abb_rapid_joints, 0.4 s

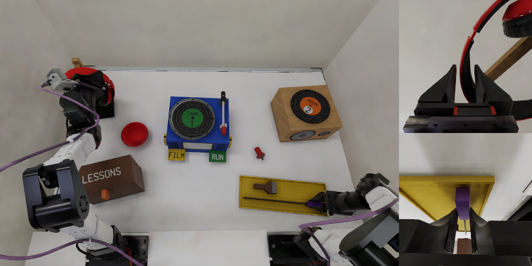R joints -49 82 38 -52 -7 47, 135 -387 20, 2 17 -99, -99 10 0, 18. L joints 12 105 61 45 2 -40, 545 392 230, 98 17 2, -12 75 -65, 27. Camera 35 49 887, 41 -2 -91, -1 -100 2
T_ROB_R: MoveAbsJ [-48.9,82.3,37.6,-51.5,-7.4,46.8], vmax, fine, tool0;
T_ROB_R: g_MoveTo 17.8;
T_ROB_L: MoveAbsJ [11.8,105.2,61.2,45.0,1.7,-40.4], vmax, fine, tool0;
T_ROB_L: g_MoveTo 26.8;

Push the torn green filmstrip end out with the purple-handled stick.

T_ROB_R: g_MoveTo 0.0;
T_ROB_L: MoveAbsJ [11.8,105.2,61.4,43.2,1.7,-40.4], vmax, fine, tool0;
T_ROB_L: g_MoveTo 27.1;
